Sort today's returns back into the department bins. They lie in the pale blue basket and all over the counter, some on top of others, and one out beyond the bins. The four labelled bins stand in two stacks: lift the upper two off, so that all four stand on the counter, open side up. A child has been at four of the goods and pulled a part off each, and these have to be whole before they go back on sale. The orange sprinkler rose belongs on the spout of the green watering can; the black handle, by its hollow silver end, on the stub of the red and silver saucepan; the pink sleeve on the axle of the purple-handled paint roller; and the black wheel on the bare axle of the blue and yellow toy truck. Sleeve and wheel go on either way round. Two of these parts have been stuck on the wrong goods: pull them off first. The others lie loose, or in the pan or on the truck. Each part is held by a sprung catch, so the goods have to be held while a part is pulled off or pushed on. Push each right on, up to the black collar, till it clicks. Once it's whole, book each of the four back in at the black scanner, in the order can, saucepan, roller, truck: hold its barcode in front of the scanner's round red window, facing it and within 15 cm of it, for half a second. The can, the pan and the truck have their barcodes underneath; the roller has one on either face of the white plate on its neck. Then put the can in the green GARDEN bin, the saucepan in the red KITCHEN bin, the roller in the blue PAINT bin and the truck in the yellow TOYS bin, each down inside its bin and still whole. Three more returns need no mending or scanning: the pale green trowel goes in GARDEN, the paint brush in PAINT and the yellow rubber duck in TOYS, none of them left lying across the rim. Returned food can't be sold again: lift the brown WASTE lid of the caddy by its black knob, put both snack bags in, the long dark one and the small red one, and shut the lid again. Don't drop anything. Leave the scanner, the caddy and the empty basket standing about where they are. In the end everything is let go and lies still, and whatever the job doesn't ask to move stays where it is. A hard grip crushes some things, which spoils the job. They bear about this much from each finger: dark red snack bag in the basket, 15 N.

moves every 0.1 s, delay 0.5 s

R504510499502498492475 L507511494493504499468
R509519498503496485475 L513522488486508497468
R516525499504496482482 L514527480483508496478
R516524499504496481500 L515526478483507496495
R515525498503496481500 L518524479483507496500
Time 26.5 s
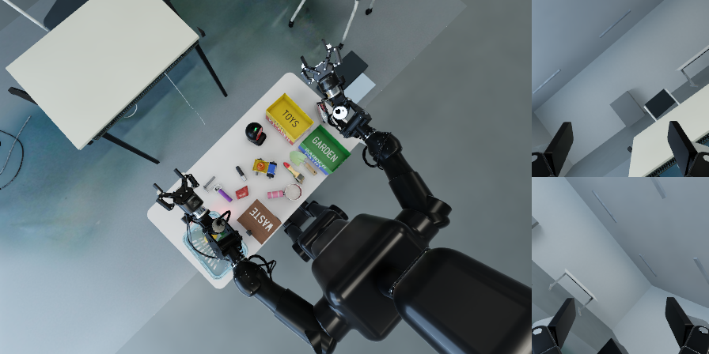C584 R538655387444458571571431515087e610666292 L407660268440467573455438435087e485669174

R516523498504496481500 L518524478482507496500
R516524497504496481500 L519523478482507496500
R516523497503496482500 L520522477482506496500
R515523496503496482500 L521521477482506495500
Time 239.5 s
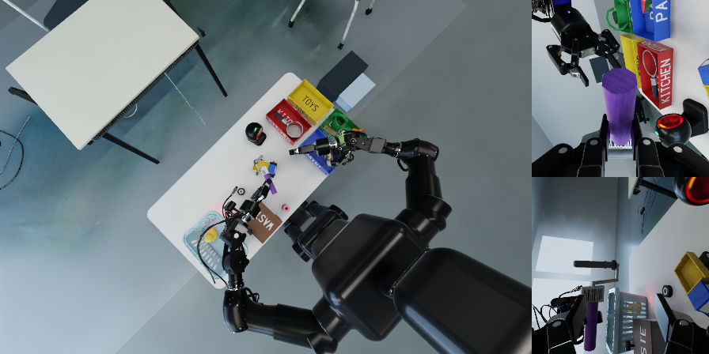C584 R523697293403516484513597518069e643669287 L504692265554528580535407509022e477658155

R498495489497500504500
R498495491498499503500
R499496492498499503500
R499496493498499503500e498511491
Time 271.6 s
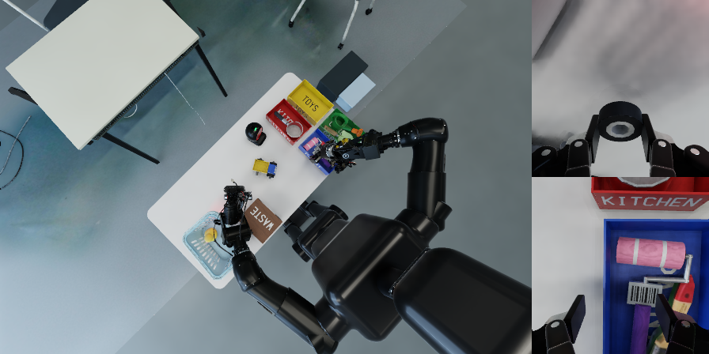C584 R562740304478596519569502573071e624637298 L466749255501594534600500498041e485656184

R470497484505491508500
R468497483505490509500
R472499484505491508500
R474501485505492507500
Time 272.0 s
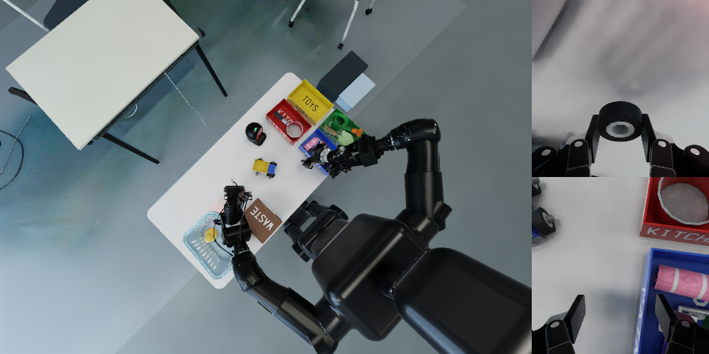C584 R549739299464590522559504581071e619639298 L466749255501594534600500498041e485656184

R471500484505491508500e477505495
R474501485504492507500e477503495
R472499486505492507500
R473499487505492507500
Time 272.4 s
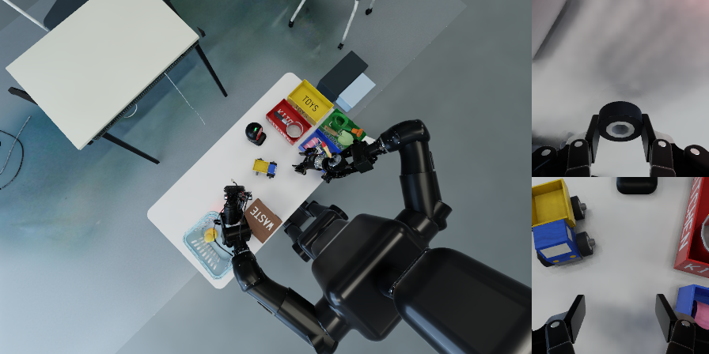C584 R536736293449583524548504588071e612641298 L466749255501594534600500498041e485656184

R479502488504493506500
R484503490503495504500
R491503494502497502500
R493504496501498502500
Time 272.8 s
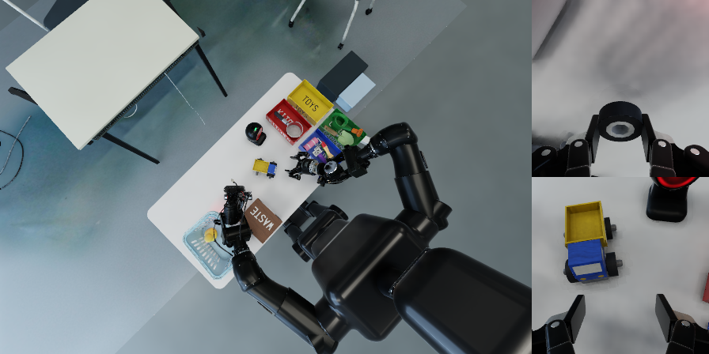C584 R525736288438575523537503593071e604643296 L466749255501594534600500498041e485656184

R493506498501498502500e489502495
R493507496e488501495
R492504497502498501500
R492502497
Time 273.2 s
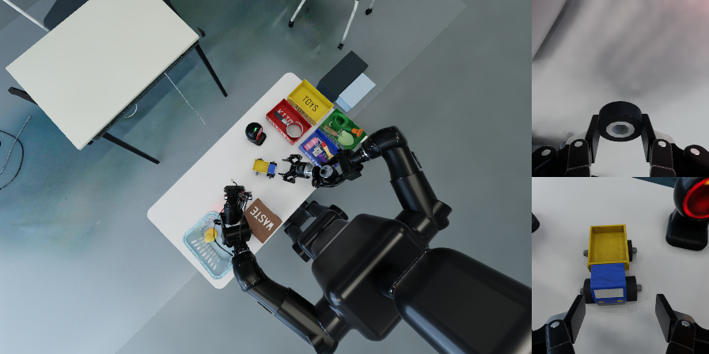C584 R516735284430568521529500596071e599646294 L466749255501594534600500498041e485656184

R495504498501499501500
R495505498501499501500
R496505498
R499504498
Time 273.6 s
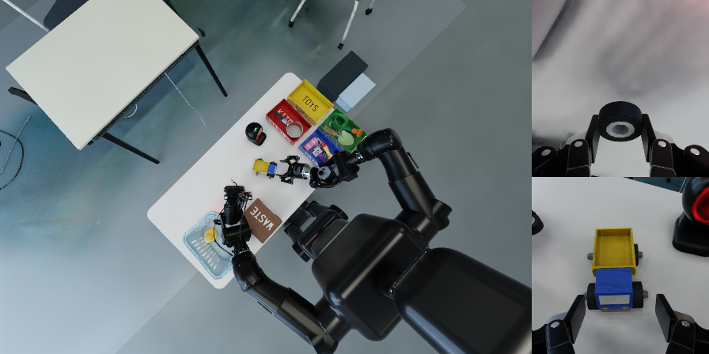C584 R514737283428566521527499596071e596647293 L466749255501594534600500498041e485656184

R501503499
R501502499
R501502499e497497499
hold
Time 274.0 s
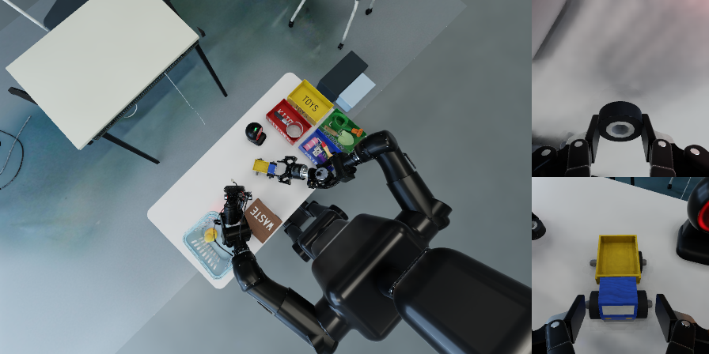C584 R511737283426564521526498597071e594649292 L466749255501594534600500498041e485656184

hold
hold
hold
R495507502
R491514503500499500500
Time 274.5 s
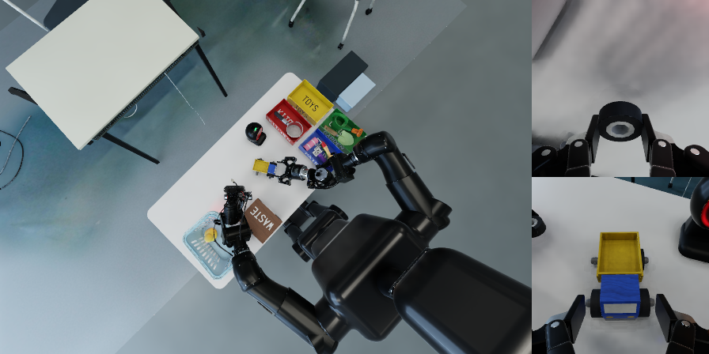C584 R511738282426564521526498597071e593649291 L466749255501594534600500498041e485656184

R491520501
R491522500
R493517499
R496512499
R498506499499500500460
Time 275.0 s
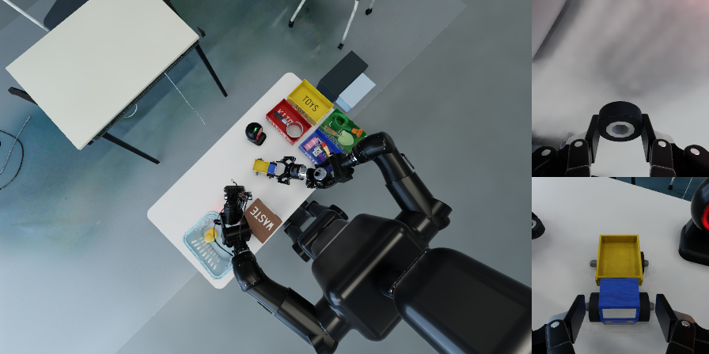C584 R509739283426564521525498597071e592650291 L466749255501594534600500498041e485656184

R500504499499500500460
R501502499499500500460
R501502499500500500460
R501502499500500500460
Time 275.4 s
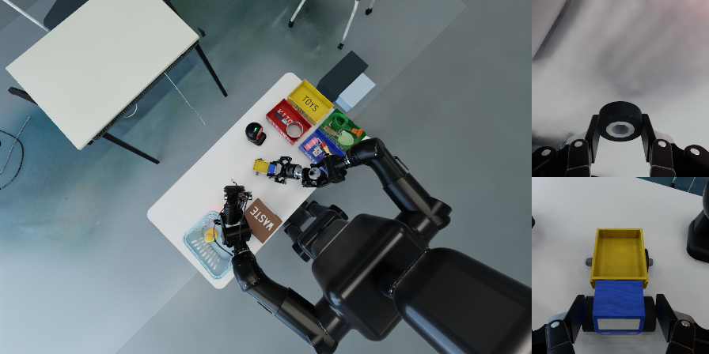C584 R505746284426564520525498597071e589656288 L466749255501594534600500498041e485656184

R501502499500500500460
R502492499
R502481499
R499473502
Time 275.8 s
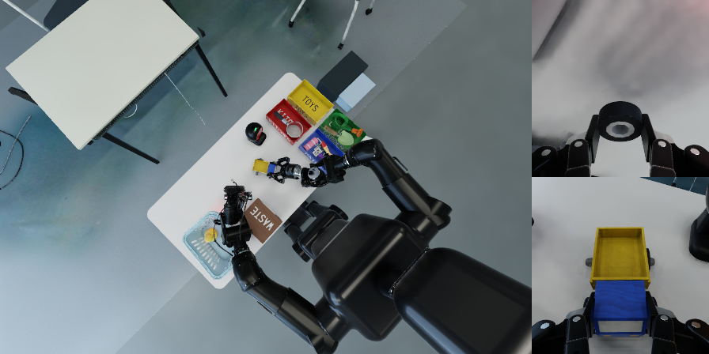C584 R505747284425564520524498597047e589656288 L466749255501594534600500498041e485656184

R496469505
R497480504
R497490504
R498496503
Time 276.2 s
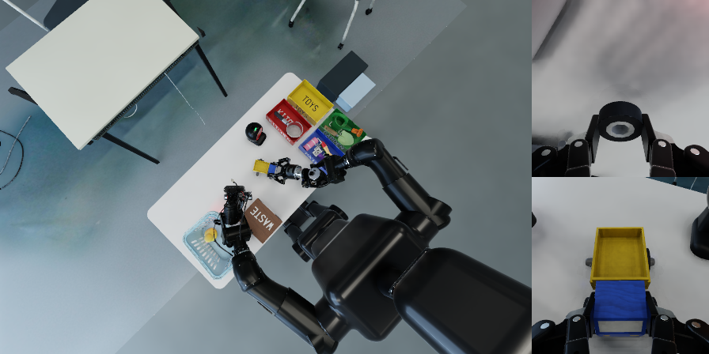C584 R506746283426564519524499597047e589655288 L466749255501594534600500498041e485656184

R498497502
R498497502
R498497502
R499498501
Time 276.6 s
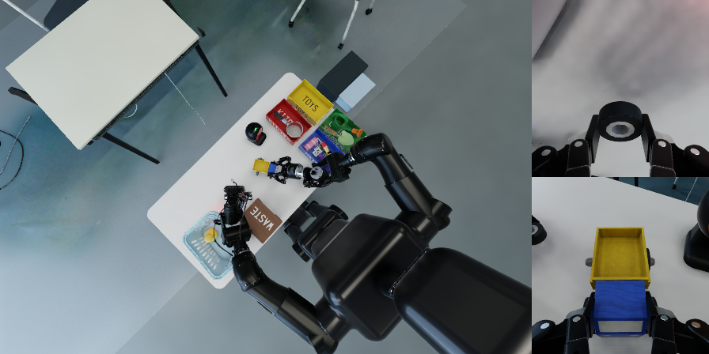C584 R506738283426564519524498597047e590649290 L466749255501594534600500498041e485656184

hold
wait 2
L498491497502500498490
L496482493504501497490
L493476490506501497490
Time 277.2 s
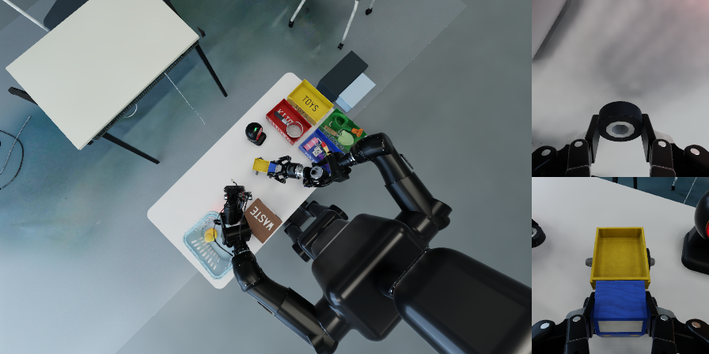C584 R505737284426564520524498597047e590649290 L466749255501594534600500498041e485655184

L494475488506501497490
L499472484508501496490
L503469481511502496490
L500480485507501498490
Re496495498 L505484484508500499490
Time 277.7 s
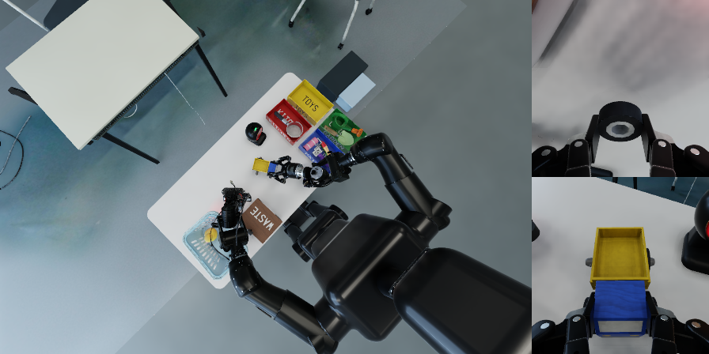C584 R505737283426564520524498597047e590649290 L466745253504593537600497497041e482653180

Re495495498 L517480484512501498490
L518481478511501497490
L520483482511500498490
L527483488513500499490
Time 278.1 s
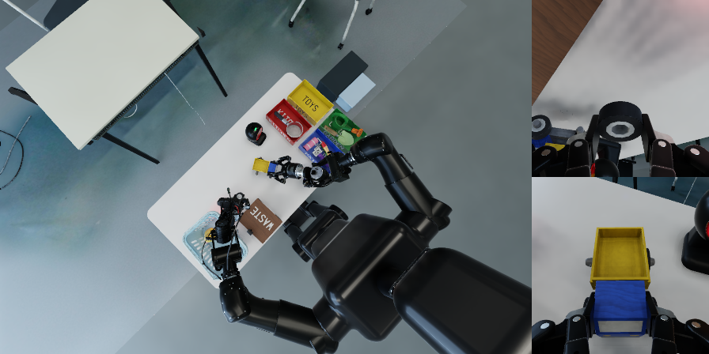C584 R505737283426564520524498597047e590649290 L466734247510587547599492493041e476646166

L523489491509500498490
L518490495506500498490
L517487502507500499490
R498491492493496500490 L520485504507501499490
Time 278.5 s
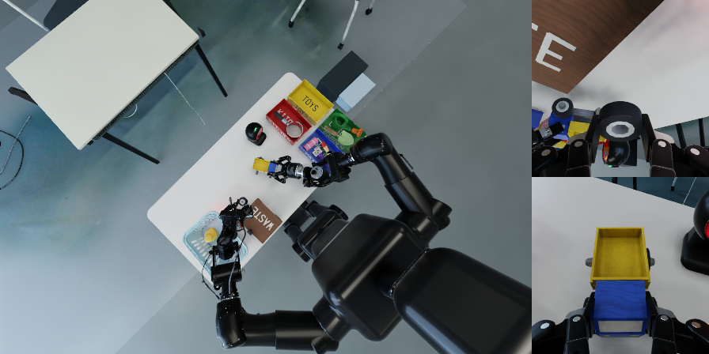C584 R505737284425564520524498597047e589648290 L473726242513579560599492490041e474643152

R497482483486492500490 L519486504506500499490
R495474484485492500490 L512488495507498501490
R496474486485493500490 L506491484507497503490
R496474484485493501490 L501495477506496504490
